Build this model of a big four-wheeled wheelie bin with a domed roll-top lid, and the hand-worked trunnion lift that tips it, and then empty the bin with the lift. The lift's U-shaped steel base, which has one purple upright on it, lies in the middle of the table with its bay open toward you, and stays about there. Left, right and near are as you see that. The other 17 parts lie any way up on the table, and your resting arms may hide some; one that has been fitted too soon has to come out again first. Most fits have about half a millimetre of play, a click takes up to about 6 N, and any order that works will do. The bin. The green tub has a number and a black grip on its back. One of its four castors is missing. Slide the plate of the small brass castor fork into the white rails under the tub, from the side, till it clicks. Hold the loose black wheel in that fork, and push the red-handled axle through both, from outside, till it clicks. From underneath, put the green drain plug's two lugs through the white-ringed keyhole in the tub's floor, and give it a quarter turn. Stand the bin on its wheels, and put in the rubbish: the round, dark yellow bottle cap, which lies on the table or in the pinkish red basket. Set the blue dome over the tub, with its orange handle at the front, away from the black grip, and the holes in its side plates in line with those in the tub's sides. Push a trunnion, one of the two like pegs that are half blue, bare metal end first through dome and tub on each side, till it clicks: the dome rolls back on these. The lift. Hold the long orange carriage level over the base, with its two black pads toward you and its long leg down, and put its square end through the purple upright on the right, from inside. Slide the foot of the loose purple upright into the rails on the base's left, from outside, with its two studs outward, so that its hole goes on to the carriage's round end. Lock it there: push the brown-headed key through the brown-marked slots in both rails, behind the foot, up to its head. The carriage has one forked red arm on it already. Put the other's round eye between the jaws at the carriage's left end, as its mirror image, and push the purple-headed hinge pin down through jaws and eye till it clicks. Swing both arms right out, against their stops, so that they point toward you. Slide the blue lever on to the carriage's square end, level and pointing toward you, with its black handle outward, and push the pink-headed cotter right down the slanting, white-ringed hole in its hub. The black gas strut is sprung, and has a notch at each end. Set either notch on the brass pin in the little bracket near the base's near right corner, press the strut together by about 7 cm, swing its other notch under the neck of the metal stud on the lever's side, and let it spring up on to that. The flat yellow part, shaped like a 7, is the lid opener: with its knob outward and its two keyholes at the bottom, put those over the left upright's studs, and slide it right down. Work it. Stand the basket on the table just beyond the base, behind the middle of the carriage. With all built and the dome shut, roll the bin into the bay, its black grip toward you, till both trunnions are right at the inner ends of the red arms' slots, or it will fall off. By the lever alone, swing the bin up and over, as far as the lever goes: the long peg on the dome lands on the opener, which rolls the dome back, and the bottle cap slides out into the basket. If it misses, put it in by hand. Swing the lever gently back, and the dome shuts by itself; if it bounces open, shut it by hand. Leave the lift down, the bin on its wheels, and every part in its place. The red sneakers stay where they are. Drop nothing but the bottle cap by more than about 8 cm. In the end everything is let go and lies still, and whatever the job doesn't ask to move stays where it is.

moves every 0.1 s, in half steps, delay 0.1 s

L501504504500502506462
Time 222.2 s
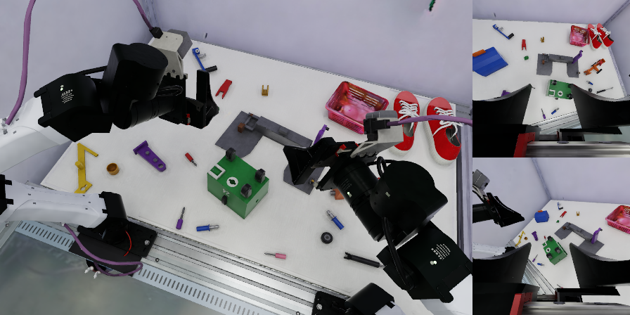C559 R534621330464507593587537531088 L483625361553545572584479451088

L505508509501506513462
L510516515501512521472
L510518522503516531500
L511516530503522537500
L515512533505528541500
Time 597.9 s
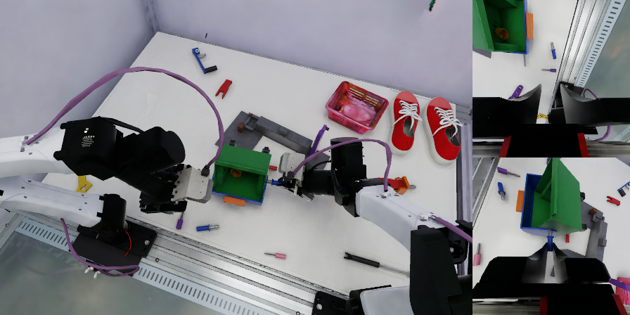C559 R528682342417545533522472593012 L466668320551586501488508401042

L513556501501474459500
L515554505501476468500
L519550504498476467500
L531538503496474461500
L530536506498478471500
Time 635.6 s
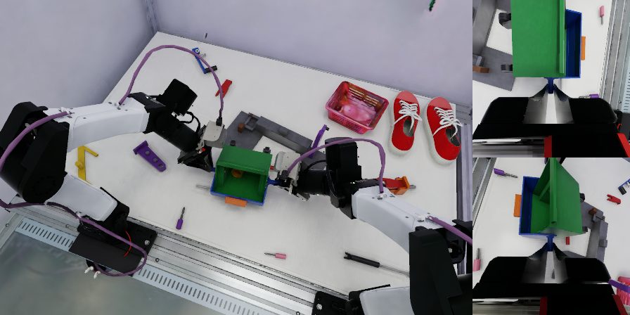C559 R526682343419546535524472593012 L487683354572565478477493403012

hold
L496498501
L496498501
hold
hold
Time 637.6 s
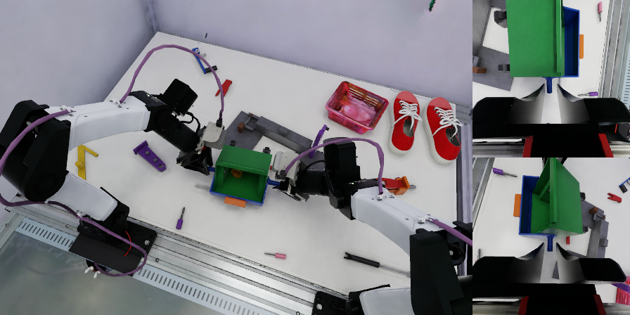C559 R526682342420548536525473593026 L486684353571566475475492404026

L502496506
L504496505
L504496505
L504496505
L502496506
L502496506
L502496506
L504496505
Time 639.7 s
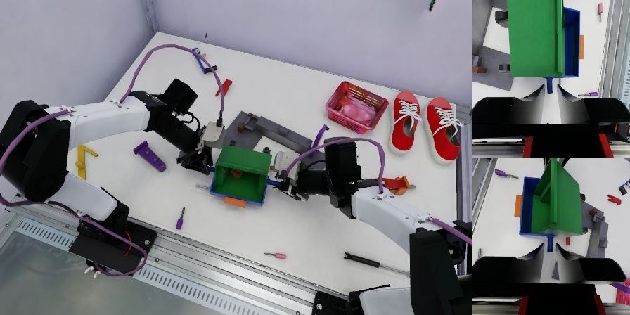C559 R526682342419547535524473593026 L487683354571566476475492404026

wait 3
R517492494 L489486504
R531484486 L476474509
R551466476501504502500 L459458505498498505500
R560446466503504507500 L450446498493500511500
R551432459503508520500 L467458463485500523500
R539432455499514532500 L481478432477498535500
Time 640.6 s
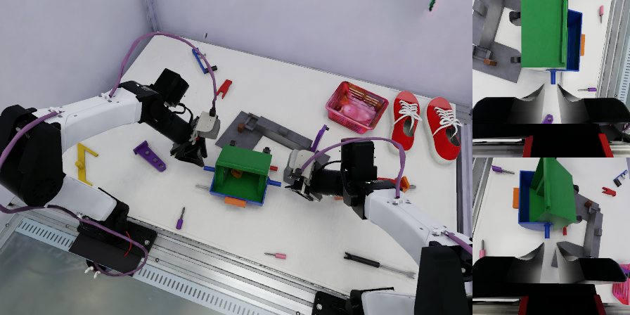C559 R535678341421546540530473591026 L483677357571567480479493402026

R522438447494516541500 L488496413473490547500
R516450436488516547500 L490500407471482554500
R513456437487516550500 L486494418476472556540
R510456441489514549500 L484490423481466556540
R504464443489510545500 L482486424487460556540
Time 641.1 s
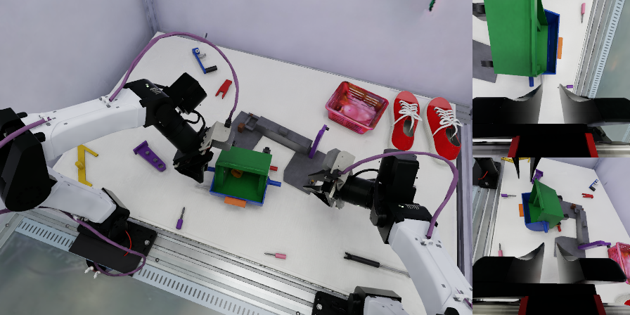C559 R544665333419526553550481585026 L484673340554579472485476404064

R501468446492506540500 L480484424492454557515
R498478449492502535500 L479486433499450554510
R496486455491500531500 L479490446504444550500
R493494460490498525500 L481506473511442545500
R494498466491498521500 L483518494516440543500
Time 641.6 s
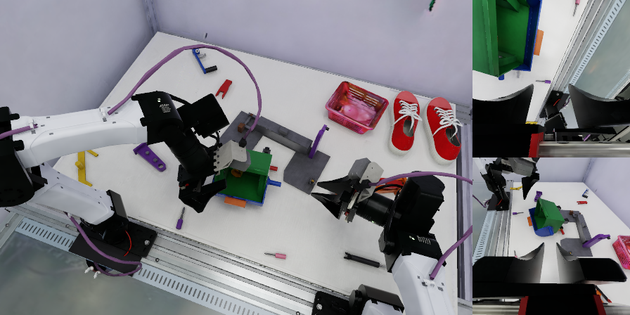C559 R546659326419511557557492582026 L483671325536591479512473405078

R494502472491498516500 L487528511521440539500
R494508479492498512500 L493532515524442536500
R494512485493498509500 L498536518527442532500
R496514489494498507500 L501534521530444529500
R496516491493500505500 L507530523535444523500
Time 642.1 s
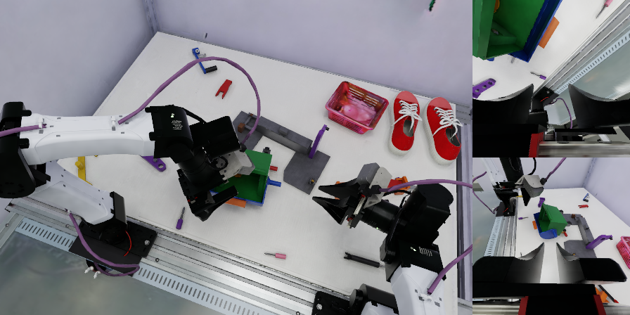C559 R545656323418507557556495582026 L482675324522598497544487411078

R497516493493500505500 L511530524537444518500
R497516493493500505500 L516526526541446512500
R495516493493500505500 L519524527543446507500
R498516494493500505500 L523520528546446502500
R498518494494500502500 L526518529548448497500
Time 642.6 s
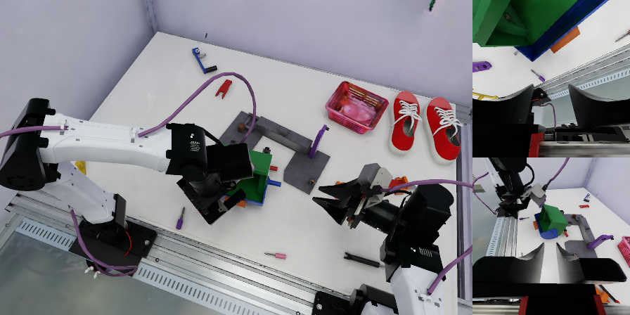C559 R545656323418507556556495583026 L483680324512598518567506426078

R498518494494500502500 L528514530550450492500
R498518494494502502500 L531512531551452489500
R498518494494502502500 L534510532553454482500
R498518494494502502500 L535506531552456478500
R498520494494502502500 L537502529552458474500
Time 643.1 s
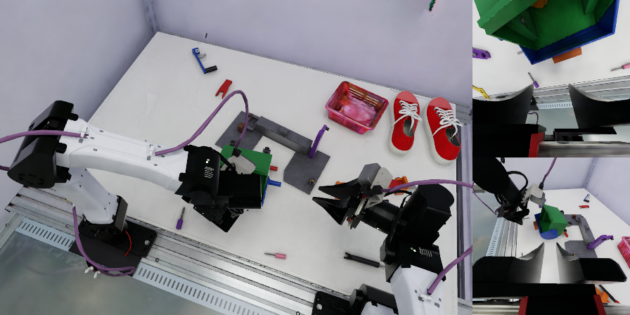C559 R545656323418506556556495583026 L488682325510591539582514445078

R498520494493502503500 L537500529553460471500
R498520494493502503500 L538496526551466470500
R498520494493502503500 L538492526548470469500
R498520494493502503500 L530488527539478474500
R498520494493502503500 L527486526536482476500
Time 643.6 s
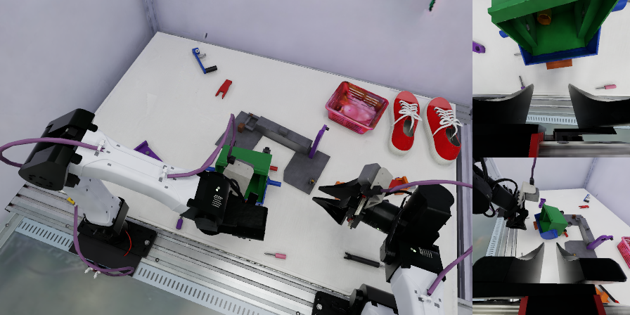C559 R545656322418506556556495583026 L494684324515579560593509465078

R499518496494502502500 L522486524533486479500
R499512498 L519488523530488482500
R500506500 L518490519530490484500
L516490520529492487500
L515490518529494487500
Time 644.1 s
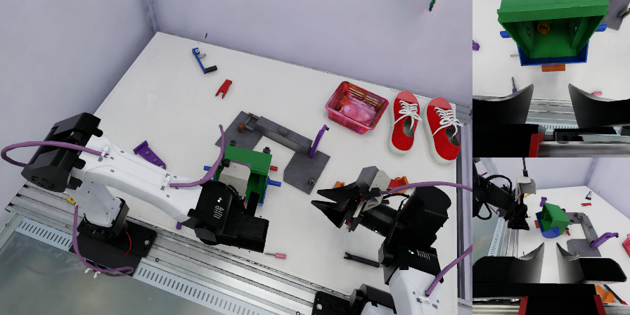C559 R545658322418507556556498583026 L497683324519572567596500472078

R501502504 L513488518528494489500
R501500504 L512488521525496493500
R501500504 L508490521524496495500
R502500506 L506490521523498498500
R502500506 L505490519521500499500
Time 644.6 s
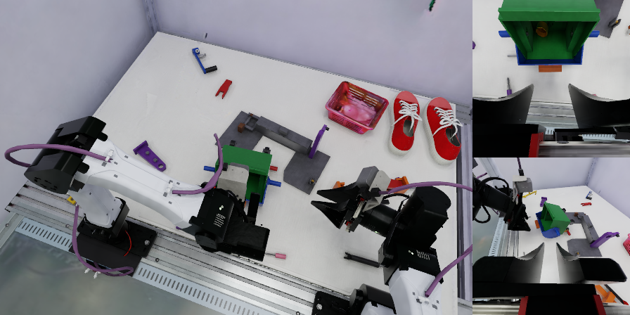C559 R545658321418507556556499583026 L499682324521568570597495475078

R502500506 L503492520520500501500
R502500506 L503492518520500501500
R504500505 L501492519520500503500
R501500504 L501492519519502504500
L501492519519502504500
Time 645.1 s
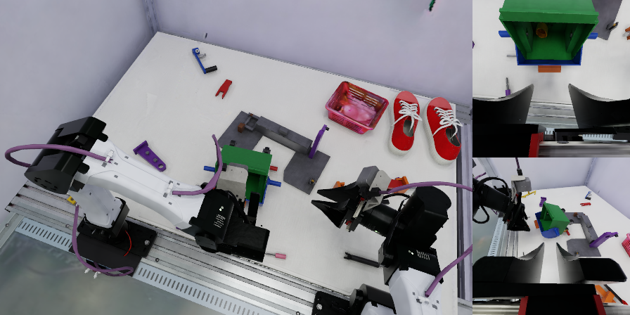C559 R545658322418507557557498582026 L499682324521567571597494476078

L501492519519502504500
L501492519519502504500
L501492519519502504500
L501492519519502504500
L501492519519502504500
L501492519519502504500
L500492517519502504500
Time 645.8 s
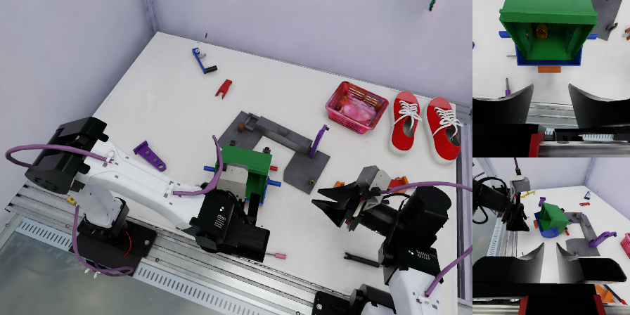C559 R545658322418507557557497582026 L499682324521567571597495476078

L499492515514502503500
L498492511511502502500
L495494508507500502500
L495494508507500502500
L496496506505500502500
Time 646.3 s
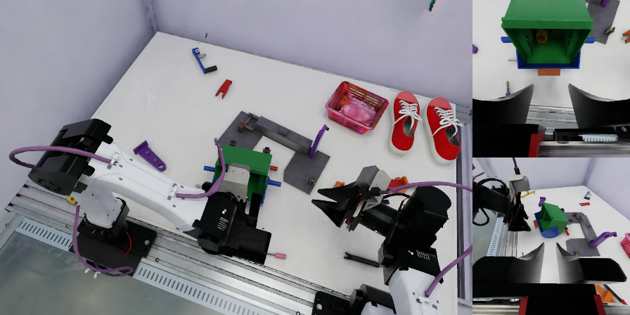C559 R545658322418507557557497582026 L500682326522563574597496475078

L496496506505500502500
L494496507505500502500
L494496507505500502500
L494496507506500504500
L494496507506502504500
L494496507505502502500
L495498508505500502500
L497498510505500502500
L497500514505500502500
L498502518505502502500
L501504521506502504500
L500508523506502504500
L498510529506502504500
L496514529507502506500
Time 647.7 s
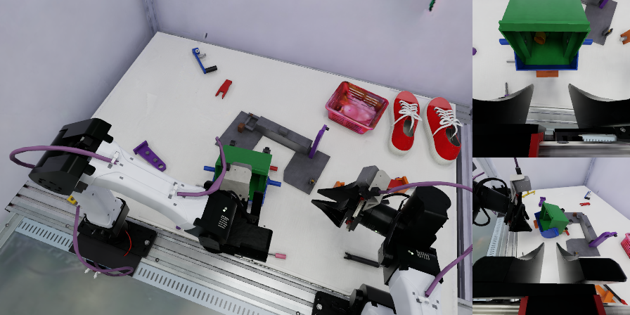C559 R545658322418507557557498582026 L501682326522563574597495475078

L494518530507502506500
L494518528507502506500
L493520526507502506500
L490518525507502506500
L490518525507500506500
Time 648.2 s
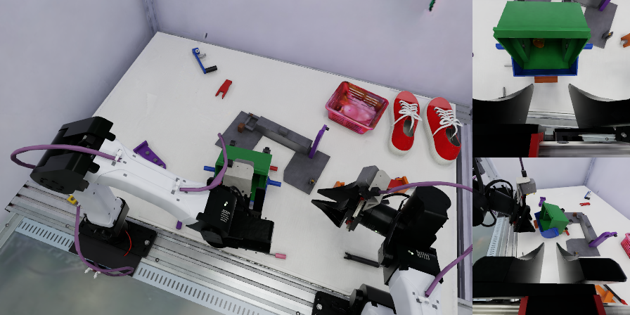C559 R545658322418507557557498582026 L503684330523563574597495474078

L490518523507500506500
L490516523507500506500
L488516519505502507500
L486516520505502507500
L486514518505500507500
